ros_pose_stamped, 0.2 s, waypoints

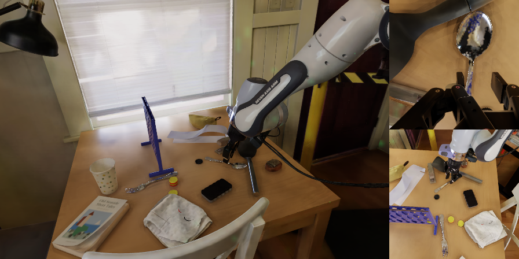R 686 -228 39, 29 -2 -96, 8 100 0, 40. Camera 418 521 595, 43 -77 -47, -89 -45 -7
pose: {position: {x: 0.6864, y: -0.2285, z: 0.0387}, orientation: {x: 0.037, y: 0.989, z: -0.005, w: 0.146}}
gripper: {position: 0.0399}

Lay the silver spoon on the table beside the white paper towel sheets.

pose: {position: {x: 0.6905, y: -0.2341, z: 0.0235}, orientation: {x: 0.033, y: 0.988, z: -0.006, w: 0.154}}
gripper: {position: 0.0398}
